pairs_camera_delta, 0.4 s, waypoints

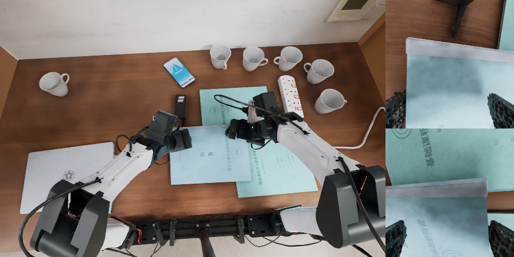R 168 25 767, -34 16 93, 93 22 30, 84. L -52 49 774, 32 1 95, 92 -25 -30, 84. Camera 789, -1 -36 -93

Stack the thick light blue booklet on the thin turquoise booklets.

R: position x=-4 y=-48 z=-22 rotation rx=+2.7 ry=-11.1 rz=-1.0 grip=-1 | L: position x=+62 y=-44 z=-20 rotation rx=+1.8 ry=+7.2 rz=+0.4 grip=-1
